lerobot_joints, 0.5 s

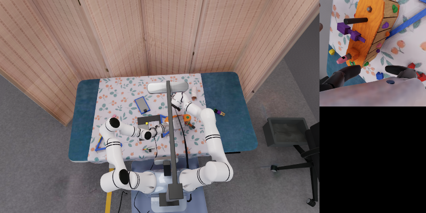R joints 89 -91 41 -43 78 55 185, 498 -117 135, -43 -33 -84, 74 40 -54, 43, tips -9 93 126, -21 128 150, -26 82 95, -39 82 75, -56 86 66. L joints -84 -86 -18 -98 34 29 82, 357 -95 147, -4 -4 -100, 23 -97 3, 28, tips 15 93 115, 38 125 140, 39 81 90, 54 82 79, 65 87 60. Camera -110 31 1359, 46 -1 -89, -7 -100 -2
{"right_j1.pos": 88.8, "right_j2.pos": -90.5, "right_j3.pos": 41.4, "right_j4.pos": -43.3, "right_j5.pos": 77.7, "right_j6.pos": 55.4, "right_j7.pos": 184.9, "right_grip.pos": 42, "right_thumb_x.pos": -9.1, "right_thumb_y.pos": 93.2, "right_thumb_z.pos": 125.9, "right_index_x.pos": -21.4, "right_index_y.pos": 127.6, "right_index_z.pos": 149.8, "right_middle_x.pos": -26.5, "right_middle_y.pos": 81.8, "right_middle_z.pos": 94.8, "right_ring_x.pos": -39.4, "right_ring_y.pos": 82.2, "right_ring_z.pos": 75.4, "right_little_x.pos": -56.5, "right_little_y.pos": 86.4, "right_little_z.pos": 66.4, "left_j1.pos": -83.5, "left_j2.pos": -85.7, "left_j3.pos": -18.1, "left_j4.pos": -98.3, "left_j5.pos": 33.7, "left_j6.pos": 28.7, "left_j7.pos": 82.0, "left_grip.pos": 27, "left_thumb_x.pos": 15.5, "left_thumb_y.pos": 93.5, "left_thumb_z.pos": 115.4, "left_index_x.pos": 37.8, "left_index_y.pos": 125.1, "left_index_z.pos": 139.9, "left_middle_x.pos": 38.9, "left_middle_y.pos": 81.3, "left_middle_z.pos": 89.9, "left_ring_x.pos": 54.2, "left_ring_y.pos": 82.1, "left_ring_z.pos": 78.7, "left_little_x.pos": 65.0, "left_little_y.pos": 87.1, "left_little_z.pos": 60.2}

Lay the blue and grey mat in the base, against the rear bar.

{"right_j1.pos": 70.7, "right_j2.pos": -74.3, "right_j3.pos": 39.0, "right_j4.pos": -75.1, "right_j5.pos": 58.7, "right_j6.pos": 42.7, "right_j7.pos": 208.9, "right_grip.pos": 49, "right_thumb_x.pos": -9.0, "right_thumb_y.pos": 93.6, "right_thumb_z.pos": 125.4, "right_index_x.pos": -21.4, "right_index_y.pos": 126.9, "right_index_z.pos": 149.7, "right_middle_x.pos": -26.5, "right_middle_y.pos": 81.8, "right_middle_z.pos": 94.8, "right_ring_x.pos": -39.4, "right_ring_y.pos": 82.2, "right_ring_z.pos": 75.4, "right_little_x.pos": -56.5, "right_little_y.pos": 86.4, "right_little_z.pos": 66.4, "left_j1.pos": -85.2, "left_j2.pos": -82.7, "left_j3.pos": -16.4, "left_j4.pos": -106.7, "left_j5.pos": 20.4, "left_j6.pos": 43.3, "left_j7.pos": 83.0, "left_grip.pos": 39, "left_thumb_x.pos": 16.0, "left_thumb_y.pos": 92.8, "left_thumb_z.pos": 116.7, "left_index_x.pos": 37.7, "left_index_y.pos": 127.4, "left_index_z.pos": 140.4, "left_middle_x.pos": 38.9, "left_middle_y.pos": 81.3, "left_middle_z.pos": 89.9, "left_ring_x.pos": 54.2, "left_ring_y.pos": 82.1, "left_ring_z.pos": 78.6, "left_little_x.pos": 65.0, "left_little_y.pos": 87.1, "left_little_z.pos": 60.2}
